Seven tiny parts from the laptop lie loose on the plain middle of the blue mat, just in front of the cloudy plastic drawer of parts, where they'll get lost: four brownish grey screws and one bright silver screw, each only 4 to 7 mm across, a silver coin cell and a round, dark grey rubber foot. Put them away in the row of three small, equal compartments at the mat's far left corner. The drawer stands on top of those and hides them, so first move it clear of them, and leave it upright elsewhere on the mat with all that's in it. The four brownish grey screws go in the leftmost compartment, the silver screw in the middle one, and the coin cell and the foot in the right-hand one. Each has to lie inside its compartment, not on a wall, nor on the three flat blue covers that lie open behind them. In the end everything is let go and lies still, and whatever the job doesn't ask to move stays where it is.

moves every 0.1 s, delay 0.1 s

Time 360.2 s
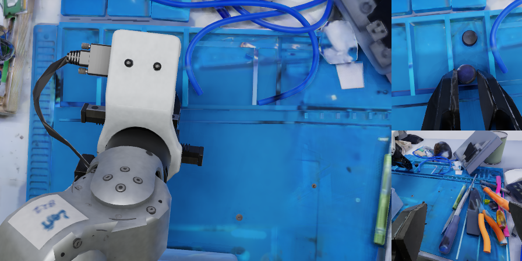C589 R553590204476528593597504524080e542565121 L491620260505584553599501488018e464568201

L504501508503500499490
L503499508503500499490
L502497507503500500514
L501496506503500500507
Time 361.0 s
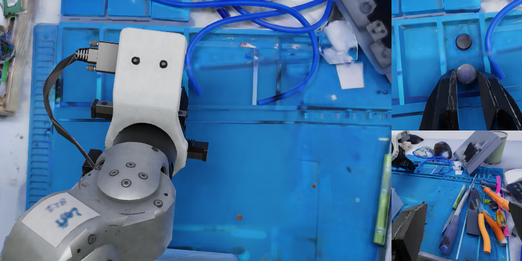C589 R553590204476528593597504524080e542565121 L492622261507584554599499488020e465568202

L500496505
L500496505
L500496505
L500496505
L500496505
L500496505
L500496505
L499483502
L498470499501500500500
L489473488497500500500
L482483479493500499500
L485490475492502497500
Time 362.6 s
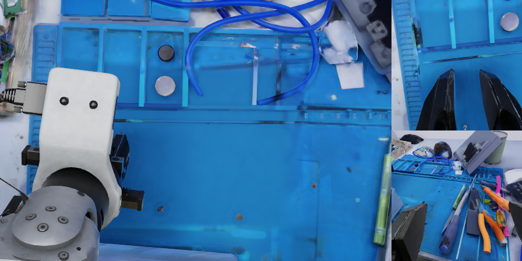C589 R553590204476528593597504524080e542565121 L478617249502591541599503488023e453571197

L495495490497500497500
L499497494499500496500
L501500497500500496500
L501501498501500497500
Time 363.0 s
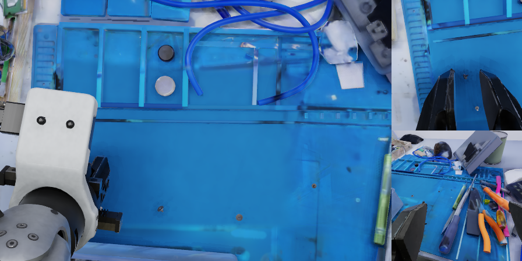C589 R553590204476528593597504524080e542565121 L474618244502593536599503487023e450572194

L502501500
L502501500
L502501500501500498500
L501500501
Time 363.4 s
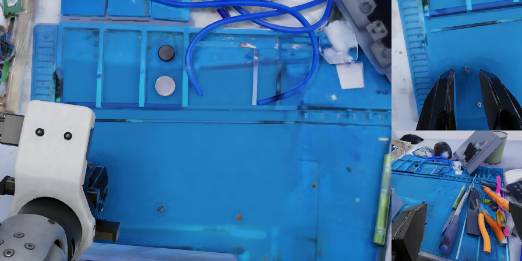C589 R553590204476528593597504524080e542565121 L474620242503594535599501487023e449573193

L501498502
L502498503
L503496504
L503496505
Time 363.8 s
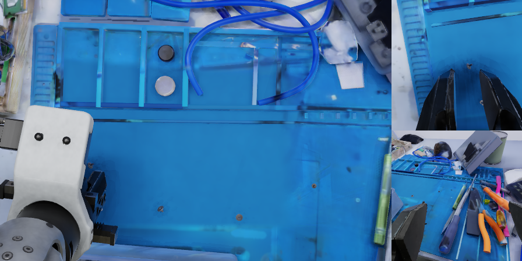C589 R553590204476528593597504524080e542565121 L473621241504594534599501487023e449573192

L504496505
L503496505
L502496504
L502496503
L501497503
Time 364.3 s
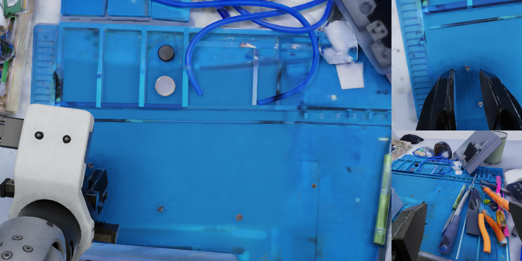C589 R553590204476528593597504524080e542565121 L474621241504593535599500487023e449573192

L501498502
hold
hold
hold
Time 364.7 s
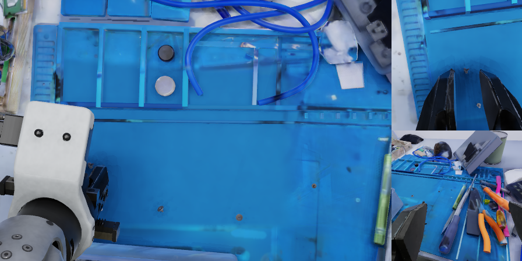C589 R553590204476528593597504524080e542565121 L474620242505593536599500487023e449573192

L500504499500500500491
L500507499500500500491
L499506499500500500494
L499507498
L499507497
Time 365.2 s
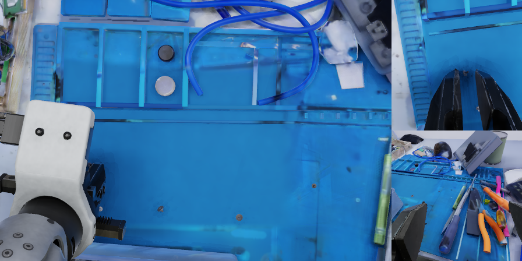C589 R553590204476528593597504524080e542565121 L475621243506593537599499487015e449573192

L498507497
L499505497
L499504498
L499503498
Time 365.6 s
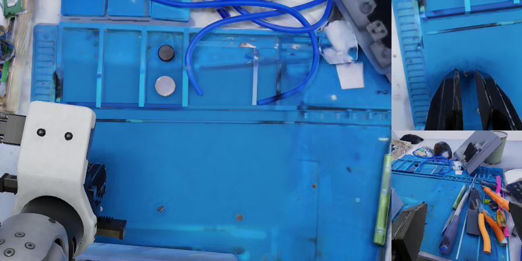C589 R553590204476528593597504524080e542565121 L475622243506593537599499487014e449573192

L499503497
L499502498
L500502498
L500502498
L499502498499500501486
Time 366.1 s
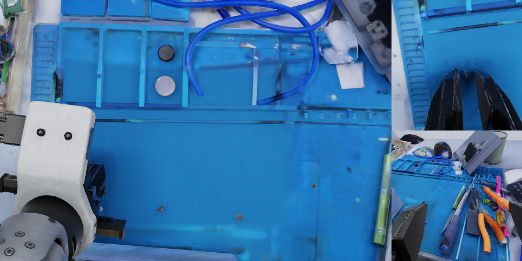C589 R553590204476528593597504524080e542565121 L474622243506593537599499487014e449573192

L500502498499500501486
L498502498
L498502498
L498502498
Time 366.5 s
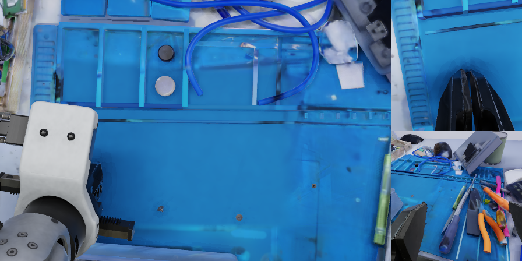C589 R553590204476528593597504524080e542565121 L475622242506593537599499487004e449573192

L498502498
L498502498
L498502498
L498502498
L498502498
L498502498
L498502498
L498502498
L498492503500500501497
L498482508
L499481523506500498497
L499485536511499497497
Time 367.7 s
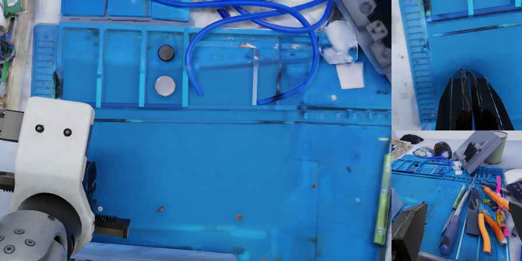C589 R553590204476528593597504524080e542565121 L474619244504593537599501487004e449572194

L497492537512499498497
L495494539513499499497
L495494538513499499497
L495493537513499499497
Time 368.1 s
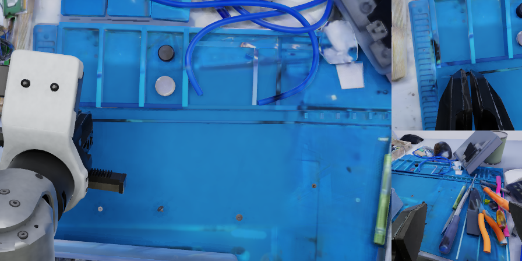C589 R553590204476528593597504524080e542565121 L474617256507587549599499487004e450569197

L496494527509499500497
L499499522507500499497
L500502519506500499497
L499503518506500500497
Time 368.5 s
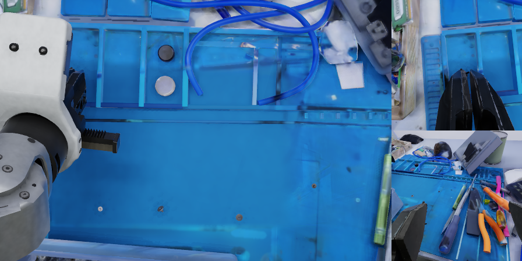C589 R553590204476528593597504524080e542565121 L472617264507582557599500488004e452566200

L499502515505500500497
L500500513505500500497
L500500510503500500497
L502501508
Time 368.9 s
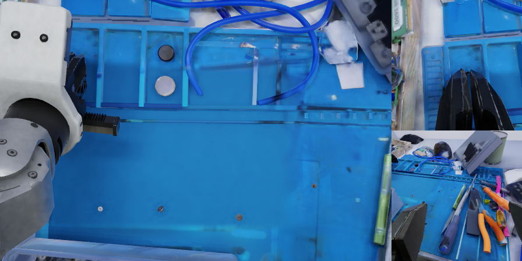C589 R553590204476528593597504524080e542565121 L472620268507580560599500489004e455566201

L501503506
L501503506
L501500506
L501498504502501500514
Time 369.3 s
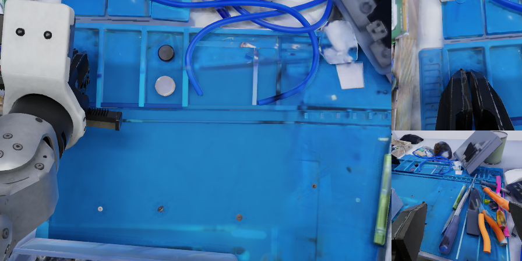C589 R553590204476528593597504524080e542565121 L472622269507579560599499489004e457566202

L501498502501501501510
L501498502501501500506
L501498502
L501497502
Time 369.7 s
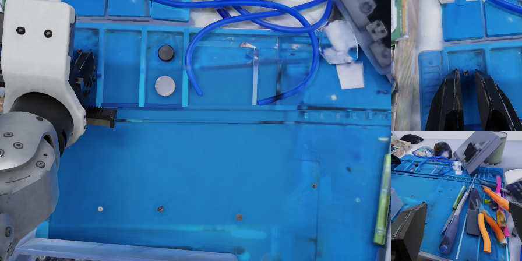C589 R553590204476528593597504524080e542565121 L472622270507579561599499489014e457565202

L500498502
L501498502
L500498502
L501498501
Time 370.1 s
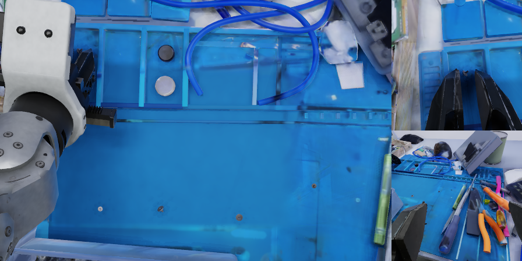C589 R553590204476528593597504524080e542565121 L472622270507579561599500488014e457565202

L501498501
L501498501
hold
hold
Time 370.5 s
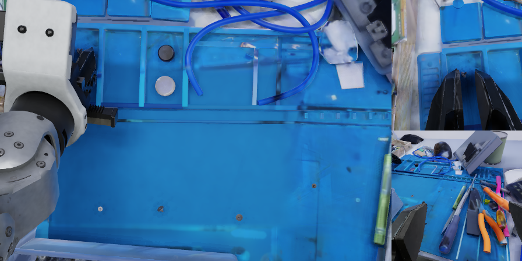C589 R553590204476528593597504524080e542565121 L472621270508579561599500488014e456565202

L500486496
L501473492499500500500
L506478477493500500500
L512491464488501499500
L511499456485501499500
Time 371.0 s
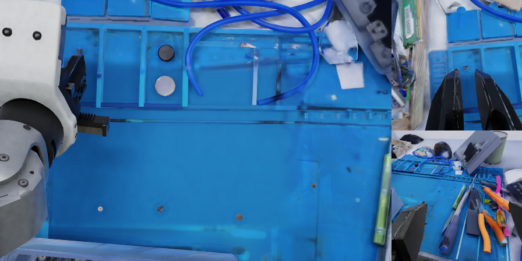C589 R553590204476528593597504524080e542565121 L472615266505581559599502488014e452566200

L506498470490501499500
L507499471490501499505
L506502465488500500505
L508503457486500500500
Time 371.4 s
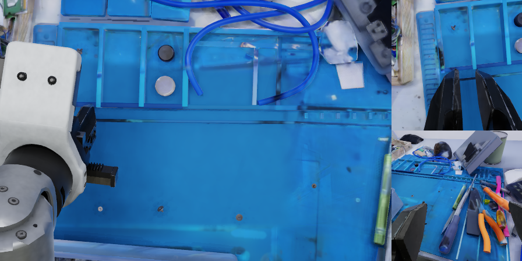C589 R553590204476528593597504524080e542565121 L473615254504588547599502488016e450569197

L508501469490500499500
L507501474491500498500
L505504474491500499500
L506506472490501499500
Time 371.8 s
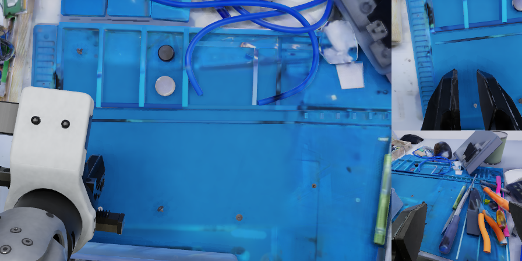C589 R553590204476528593597504524080e542565121 L475615243502593536599502488017e451572194

L506504477491501499500
L505503481493500498500
L504504485494500498500
L503505488495500498500
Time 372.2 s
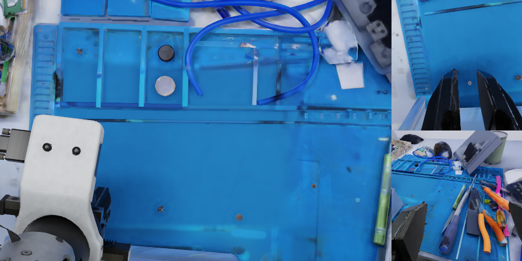C589 R553590204476528593597504524080e542565121 L476616237502596528599502488017e452574193

L504506490495501498500
L503509489494500499500
L502510489494500499500
L502511488494500499500e496499499
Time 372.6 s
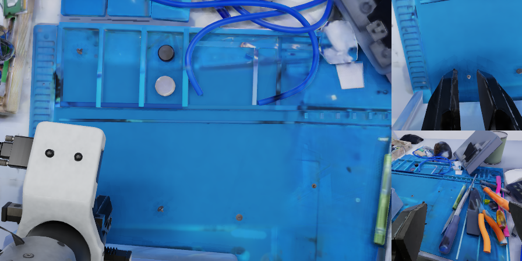C589 R553590204476528593597504524080e542565121 L476617235502597525599501488017e452575192

L502509490495500499500e496499499
L503507492496500499500
L504503495497500498500
L504502496498501498500
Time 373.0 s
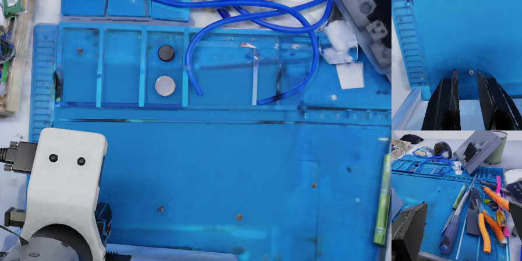C589 R553590204476528593597504524080e542565121 L475620233500598521599502488017e451574192

L504502496
L503502496
L502501497
L502501497
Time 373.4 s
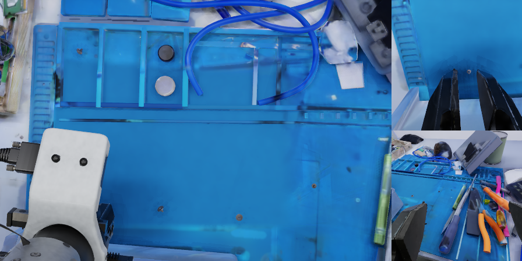C589 R553590204476528593597504524080e542565121 L476620233501598521599501487017e451574192

L501502498
hold
hold
L499503499500499501496
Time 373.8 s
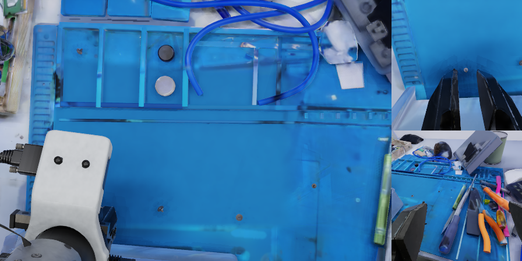C589 R553590204476528593597504524080e542565121 L477620232503598520599500487017e451575192

L499506499
L500505499
L499504501
L499504501
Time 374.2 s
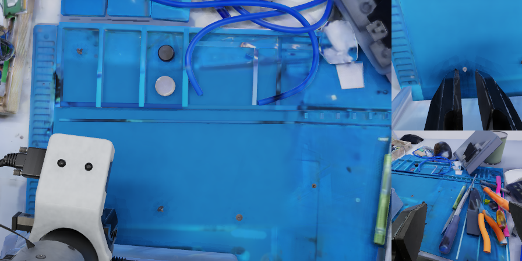C589 R553590204476528593597504524080e542565121 L477621231503598519599500488015e451575191

L499503501
L499502501
hold
hold
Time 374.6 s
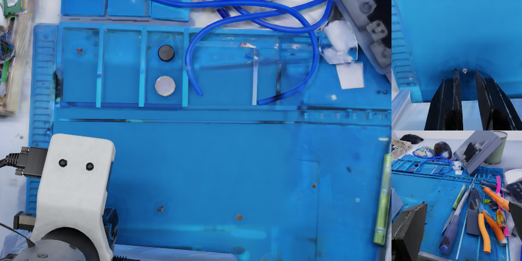C589 R553590204476528593597504524080e542565121 L477622231503598519599500487015e451575191

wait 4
L499501501500500500486
L499501500500500500486
L497501501
L496501501
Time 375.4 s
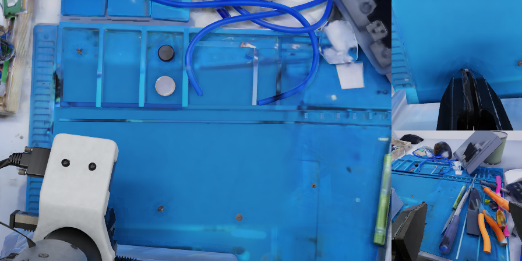C589 R553590204476528593597504524080e542565121 L478622231505598519599498487003e451575191

L496501501
L496501501
L496501501
L496501501
L496501501
L496501501
L496501501
L496501501
L496501501
L496501501
L497492507505499501498
L497484514510499501498
L500482528514499500498
L502486538515499499498
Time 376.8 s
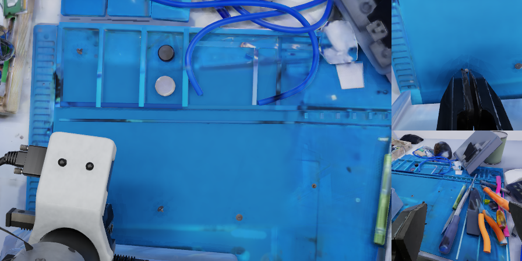C589 R553590204476528593597504524080e542565121 L478620234505597525599499487003e451575192

L502491543515499500498
L503494543515499500498
L503496544515499500498
L504495543515499500498
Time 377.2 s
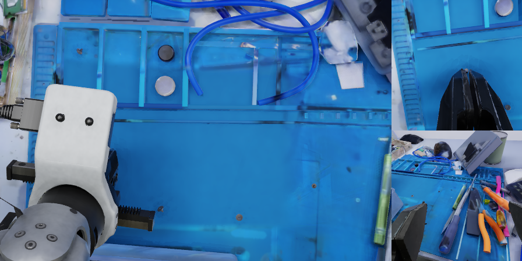C589 R553590204476528593597504524080e542565121 L480617248506591541599499487003e452572196

L501497533511499501498
L500500528509499501498
L500501526508499500498
L500501526508499500498
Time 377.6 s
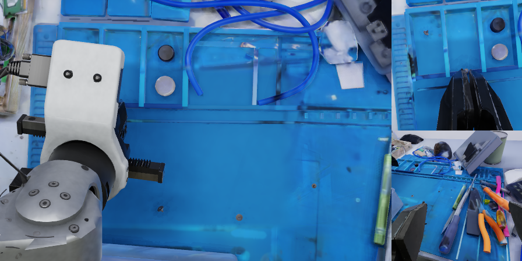C589 R553590204476528593597504524080e542565121 L482617258507586551599499488003e455569199

L500501522508499500498
L500500519507500501498
L499497514505500501498
L498498510504500501498
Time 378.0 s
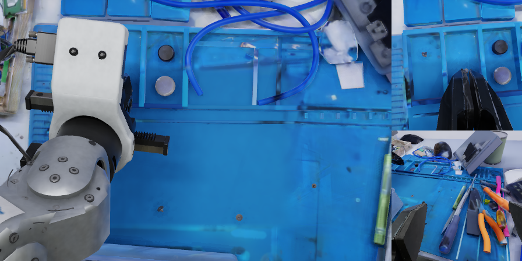C589 R553590204476528593597504524080e542565121 L482619264508582556599499488003e458568201

L499501507503500501498
L500503507503500501498
L498505506
L498502508
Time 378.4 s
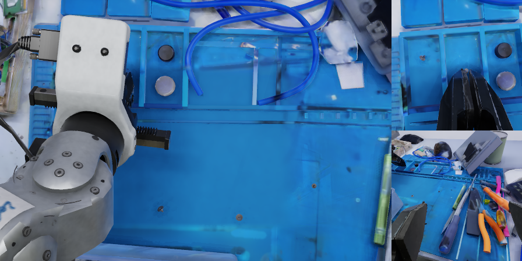C589 R553590204476528593597504524080e542565121 L482621264507582557599499489003e459567201

L499499508503500501514
L499497506502500502511
L499497503501501502507
L500497502
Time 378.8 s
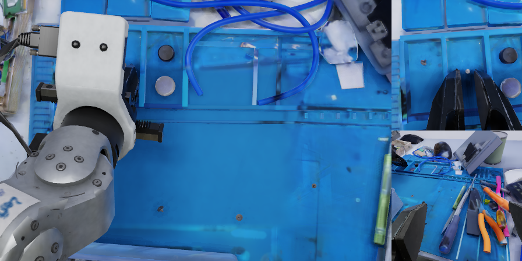C589 R553590204476528593597504524080e542565121 L482622266507581558599499490013e460567202

L499497502
L499497503
L500497503
L499497503
